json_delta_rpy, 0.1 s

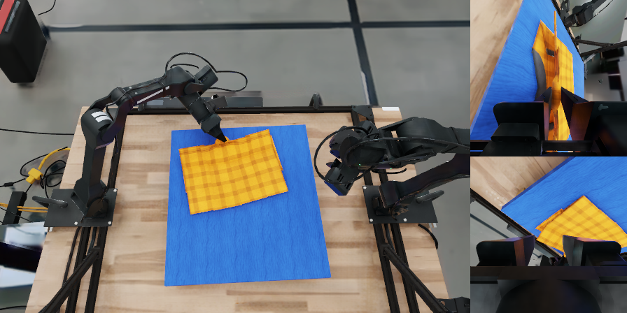R 47 -238 282, 37 37 -85, -81 59 -9, 36. L 185 54 147, -55 -61 -57, -61 -17 77, 12. Camera -305 13 1019, 44 0 -90, -1 -100 -1

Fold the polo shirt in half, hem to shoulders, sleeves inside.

{"right": {"grip": 0.46}, "left": {"position": {"x": 0.5, "y": 0.5, "z": -0.4}, "grip": 0.45}}
